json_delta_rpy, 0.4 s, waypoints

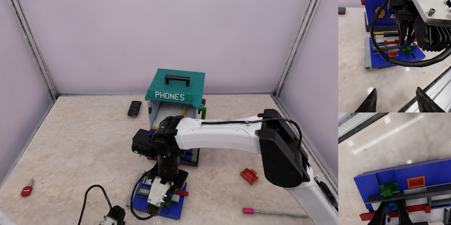R 172 15 42, -14 3 -99, 42 90 -3, 18. L 66 114 46, 76 -52 -39, -50 -85 15, 60. Camera -174 19 664, 76 -2 -65, -2 -100 0

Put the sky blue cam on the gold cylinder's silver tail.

{"right": {"position": {"x": -0.6, "y": 0.1, "z": 0.6}, "rotation": {"roll": 0.3, "pitch": 1.0, "yaw": 0.7}, "grip": 0.00}, "left": {"position": {"x": 0.6, "y": -0.8, "z": 0.5}, "rotation": {"roll": 0.1, "pitch": -0.1, "yaw": 0.0}}}
